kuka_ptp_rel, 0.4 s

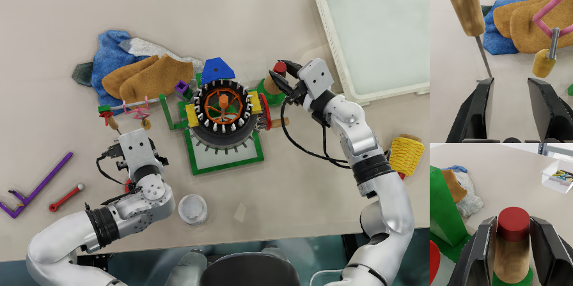R joints -63 -49 47 32 61 11 24, 451 -101 132, 73 63 -27, 65 -76 1, 27. L joints -62 69 -78 -29 -100 -9 80, 332 191 79, 79 32 -52, 32 -94 -8, 30. Camera 90 39 927, 26 -1 -96, -4 -100 0

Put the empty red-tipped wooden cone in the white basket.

R: PTP_REL {A1 -5.78, A2 -4.97, A3 -0.54, A4 -1.22, A5 -0.36, A6 3.40, A7 -0.45}
R: GRIP(0.0)
L: PTP_REL {A1 3.12, A2 12.47, A3 3.11, A4 1.32, A5 -3.63, A6 13.53, A7 -18.05}
L: GRIP(31.6)
